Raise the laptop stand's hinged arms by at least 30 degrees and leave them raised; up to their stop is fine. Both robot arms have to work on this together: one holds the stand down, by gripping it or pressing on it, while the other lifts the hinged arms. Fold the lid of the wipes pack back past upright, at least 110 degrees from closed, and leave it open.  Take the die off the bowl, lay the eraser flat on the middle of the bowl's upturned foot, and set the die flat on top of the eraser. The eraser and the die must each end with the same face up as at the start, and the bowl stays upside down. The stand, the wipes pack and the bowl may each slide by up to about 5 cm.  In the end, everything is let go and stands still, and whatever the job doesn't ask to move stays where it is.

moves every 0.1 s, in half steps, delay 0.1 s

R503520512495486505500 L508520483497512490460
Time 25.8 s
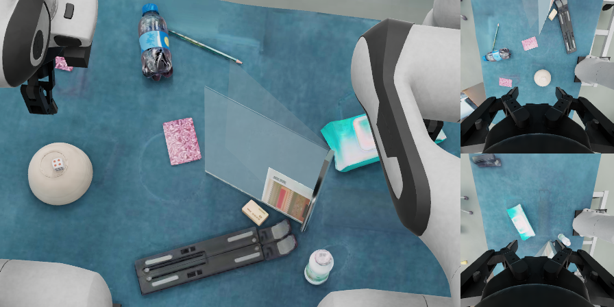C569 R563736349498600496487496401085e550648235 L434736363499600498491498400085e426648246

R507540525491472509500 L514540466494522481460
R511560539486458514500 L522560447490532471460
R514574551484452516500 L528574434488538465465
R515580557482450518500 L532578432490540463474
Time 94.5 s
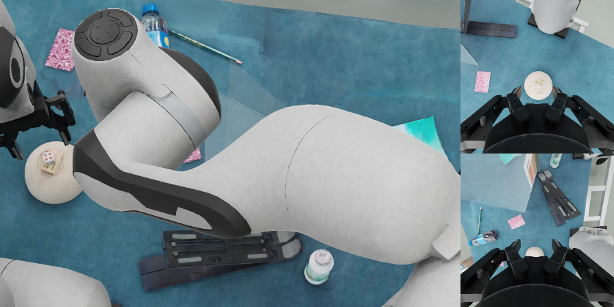C569 R464751342500600499482499402072e548640271 L419777354511595472405502468070e422641281

L477460513
L488484501
L495498493497502504500
L495502493497502504500
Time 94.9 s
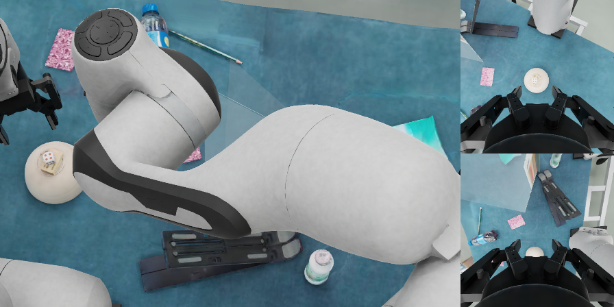C569 R464751342500600499482499402072e548640271 L416770357511596473405502468070e421641277

L497502494
hold
hold
hold
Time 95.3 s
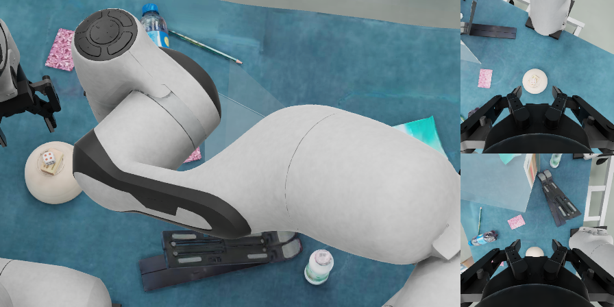C569 R464751342500600499482499402072e548640271 L416770356510596472405501469070e421641277

hold
hold
hold
hold
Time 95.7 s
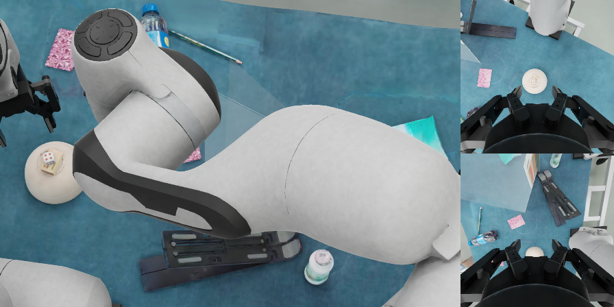C569 R464751342500600499482499402072e548640271 L415770356510596472405500468070e421641277

hold
hold
hold
hold
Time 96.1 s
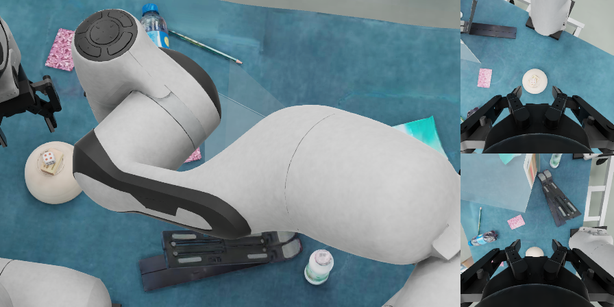C569 R464751341500600499482499402072e548640271 L416770356510596472405500468070e421641277

hold
hold
hold
hold
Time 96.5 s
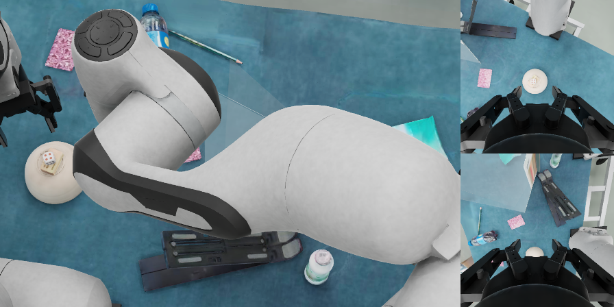C569 R464751341500600499482499402072e548640271 L416770356509596472405500468070e421641277

done
